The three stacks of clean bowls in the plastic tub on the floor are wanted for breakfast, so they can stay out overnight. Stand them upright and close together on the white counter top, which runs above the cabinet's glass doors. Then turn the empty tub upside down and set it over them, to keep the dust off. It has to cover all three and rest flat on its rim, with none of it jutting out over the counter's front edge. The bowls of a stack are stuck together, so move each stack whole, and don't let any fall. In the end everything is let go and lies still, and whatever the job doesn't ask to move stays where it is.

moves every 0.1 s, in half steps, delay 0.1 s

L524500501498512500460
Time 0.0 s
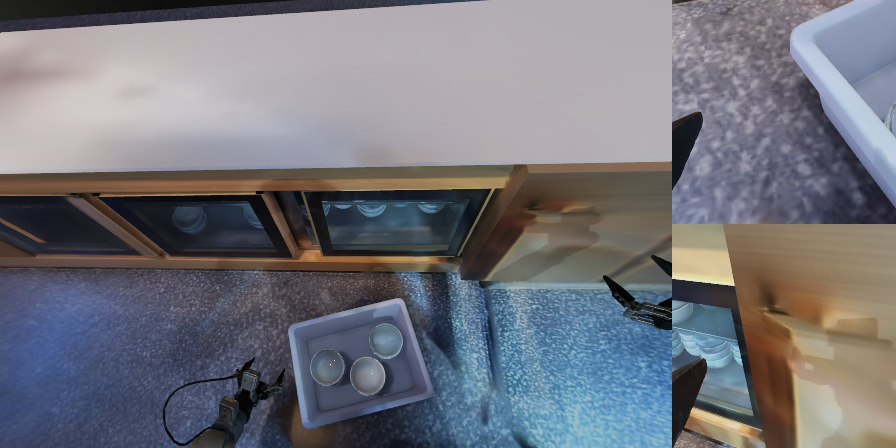C561 R618662313467525591594499535102e623678164 L422783288524562575595500470102e401692153

L548502502494522498460
L564500505492528498460
L568498507492530498461
L570498507494532496473
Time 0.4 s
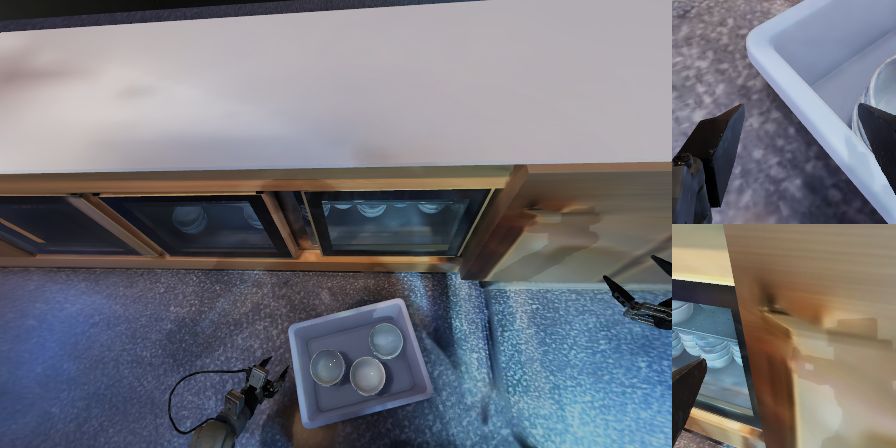C561 R618662313467525591594499535102e623678164 L431783288535565568590497456056e395692158

L570500507494532496484
L568504505492532498495
L568502505492532498500
L566502507492532498500
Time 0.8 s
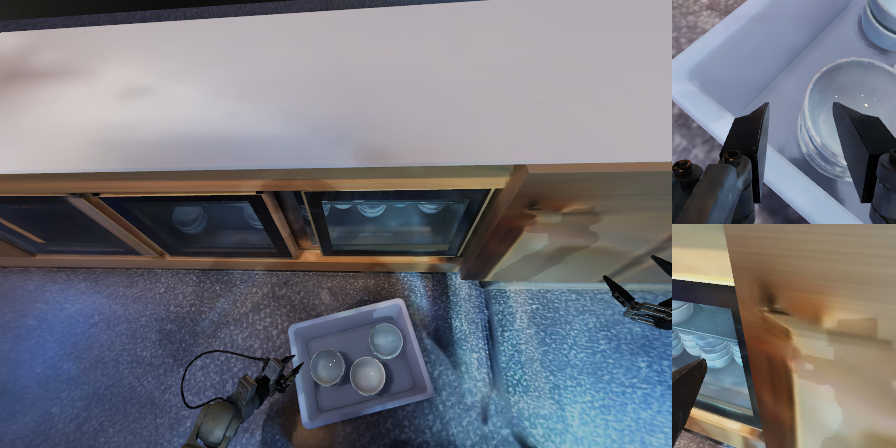C561 R618662313467525591594499535102e623678164 L446783289551567554577492437035e387694169

L566502507492530498500
L566502507492530498500
L568502505492532498500
L566500507494532498500
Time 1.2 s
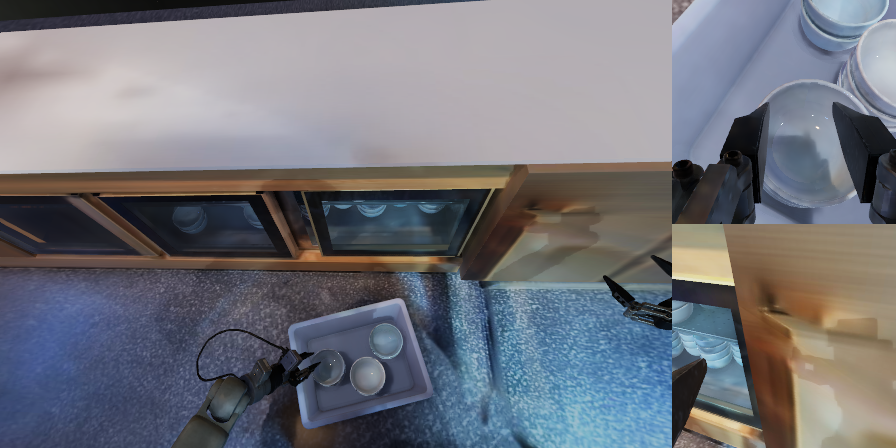C561 R618662313467525591594499535102e623678164 L459784290562569537561487422034e382698184

L566500507494532498500
L566502507492530498500
L566502509492530498500
L538502508496518498500
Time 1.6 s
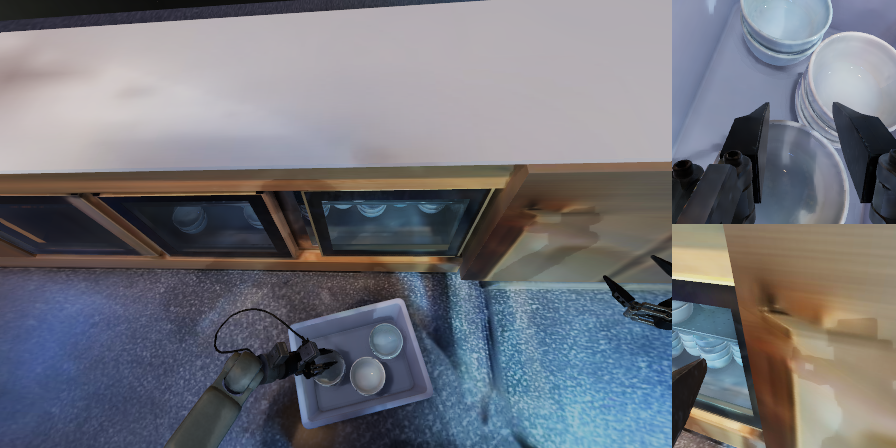C561 R618662313467525591594499535102e623678164 L473784290570569518542481411034e381704199

L534502508496516498500
L538504502494518498500
L542498508496518498500
L524502505498510500500
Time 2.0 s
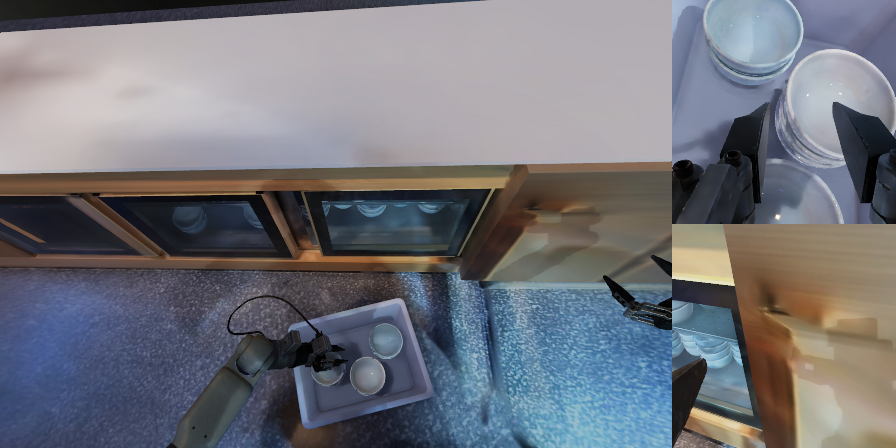C561 R618662313467525591594499535102e623678164 L481784291572569506530478407034e383709210

L520502503498508500500
L520504499496510500500e503504532
L522500503498510500500e504504534
L516502501498508500500
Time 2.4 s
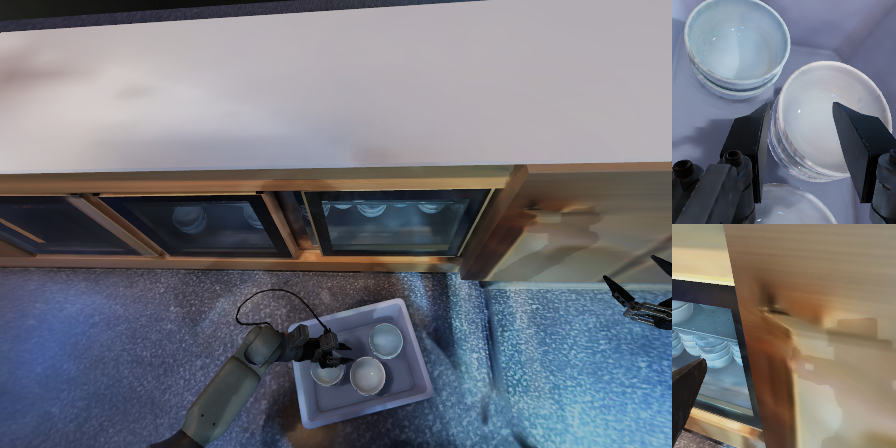C561 R618662313467525591594499535102e623678164 L486784292573569500523476406034e385711216

L514502501498506500500
L516502501498506500500
L516502501498508500500
L514502501498506498500
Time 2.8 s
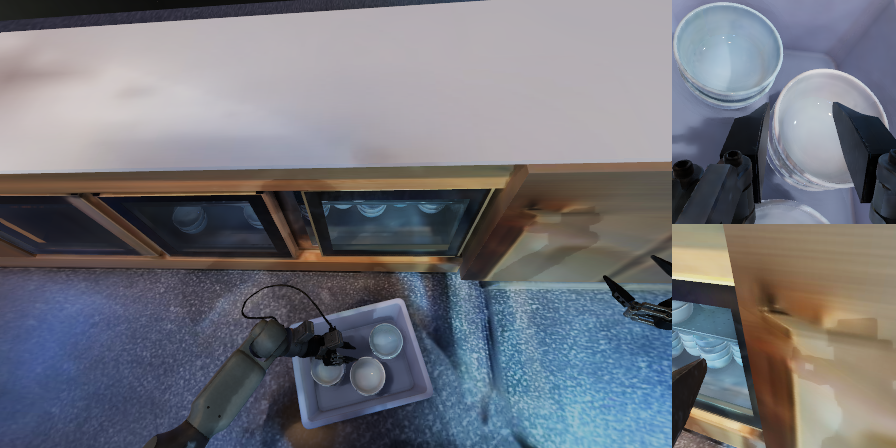C561 R618662313467525591594499535102e623678164 L489784292573569496518475405034e386712221

L506502502
hold
hold
hold
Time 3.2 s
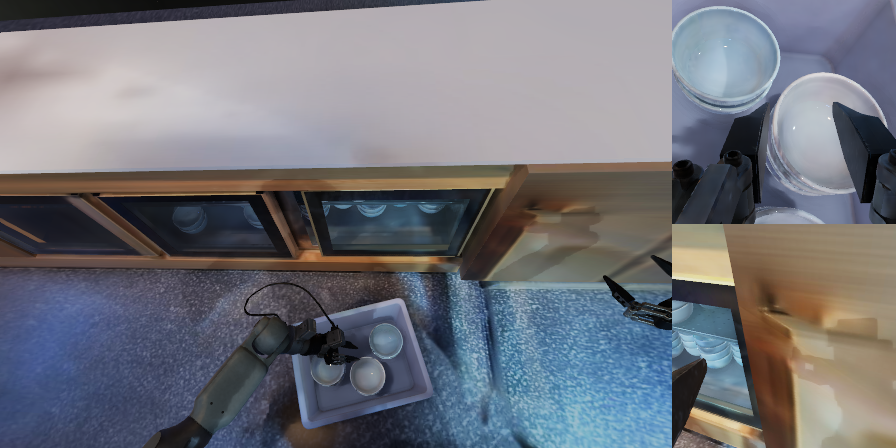C561 R618662313467525591594499535102e623678164 L489784292573568494516474405034e387713222

L516524495
L528546491
L532560489
L528562491
L522560495
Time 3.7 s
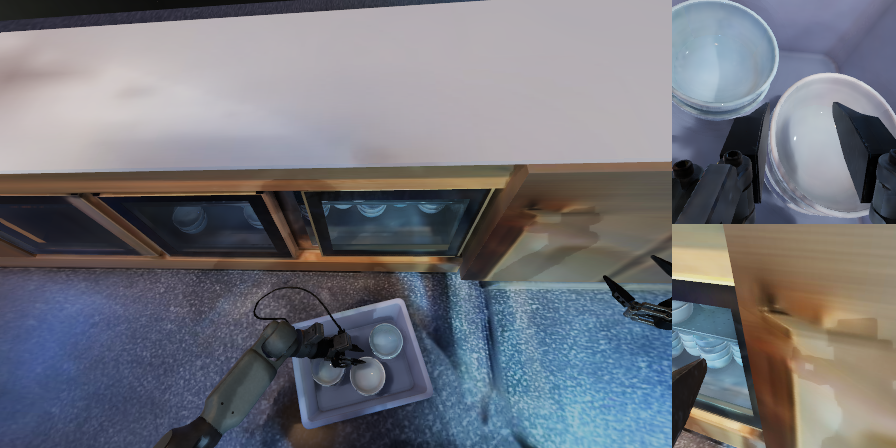C561 R618662313467525591594499535102e623678164 L495792291573568494516475405034e392717223

L516552495
L510542500
L506524500
L504520500
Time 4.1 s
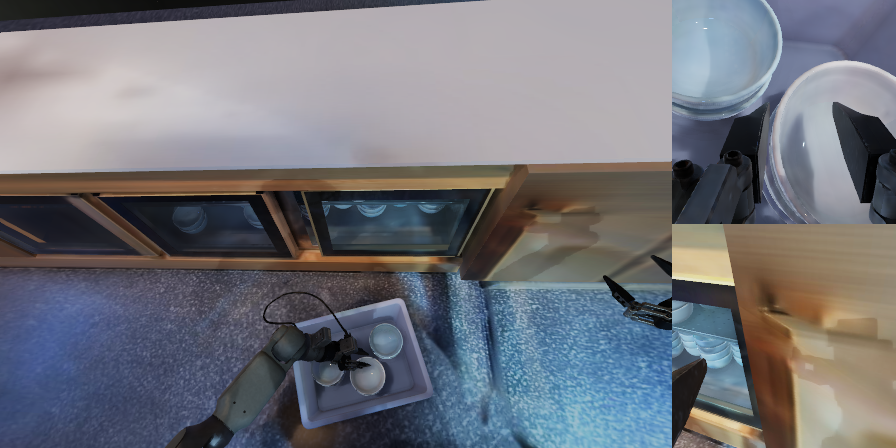C561 R618662313467525591594499535102e623678164 L498802290573568494516474405034e396721223

L504520502
L506522500
L504518502
L504516500
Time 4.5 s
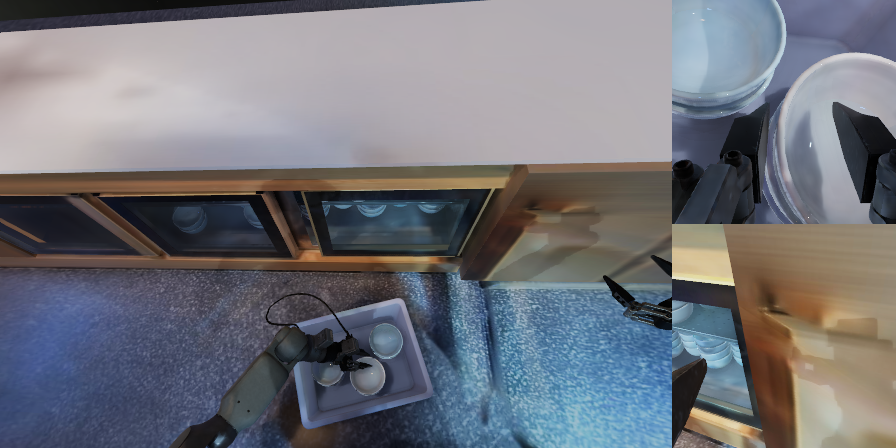C561 R618662313467525591594499535102e623678164 L499805290573568494516474405034e398722224

L504516500
L504516500
L502514502
L500508502
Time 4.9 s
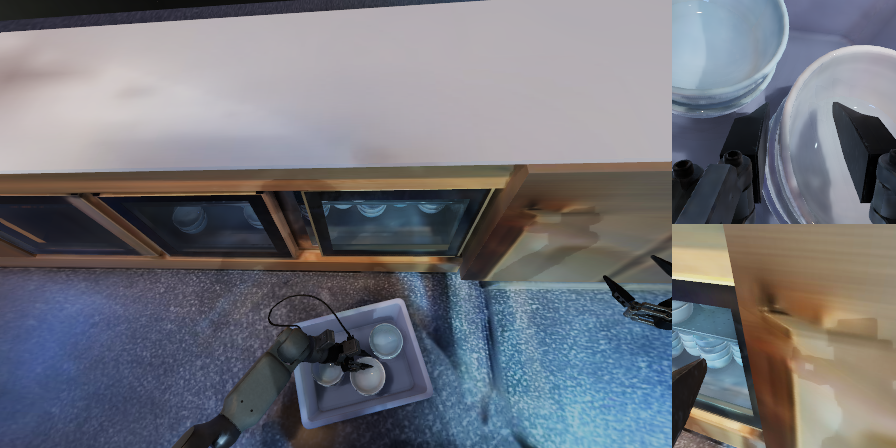C561 R618662313467525591594499535102e623678164 L499808290573568494516474405034e399723224

hold
hold
hold
L502500500500500502466
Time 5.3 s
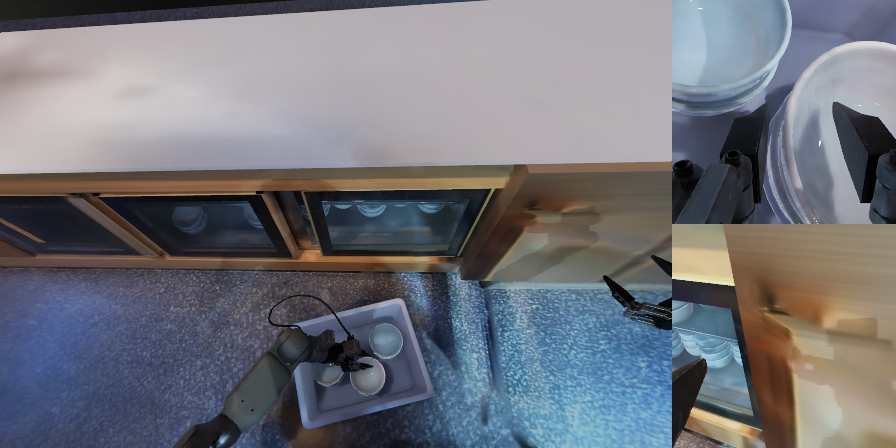C561 R618662313467525591594499535102e623678164 L499809290573568494516474405034e400723224

L502500500500500500466
L502498500500500500476
L502498500500500500490
L502498500500500500490
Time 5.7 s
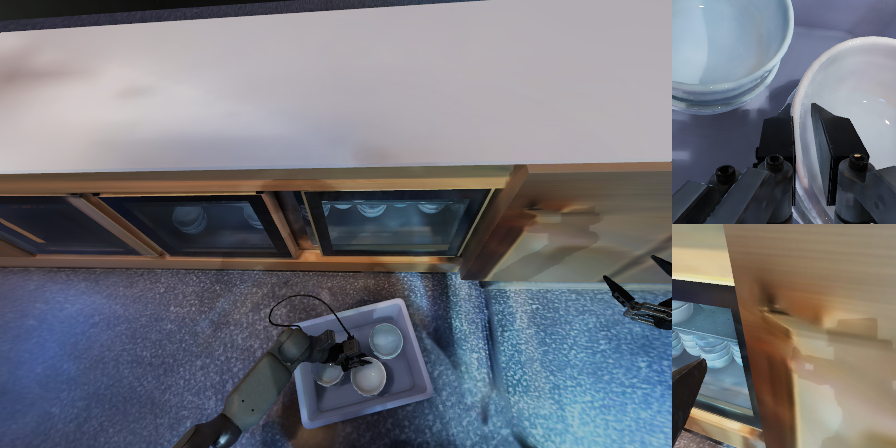C561 R618662313467525591594499535102e623678164 L499809290572569494516474405011e400723224

L502496500500500500490
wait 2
L502496500
L502492498
L502482498
